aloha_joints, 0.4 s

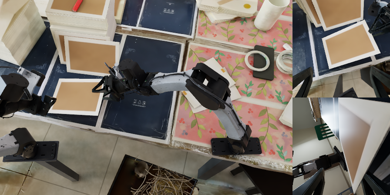R joints 60 128 82 18 -33 81, 211 139 92, -10 92 -39, -7 -40 -92, 59. L joints -50 38 57 -72 -15 -18, 141 316 226, 57 -28 -77, -45 -89 -1, 95. Camera -256 -29 1026, 43 -2 -90, -3 -100 1
[-0.872, 0.663, 0.990, -1.249, -0.265, -0.318, 0.97, 1.054, 2.231, 1.432, 0.316, -0.575, 1.411, 0.60]

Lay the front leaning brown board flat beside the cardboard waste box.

[-0.872, 0.663, 0.990, -1.249, -0.265, -0.318, 0.98, 1.054, 2.258, 1.406, 0.368, -0.566, 1.411, 0.93]
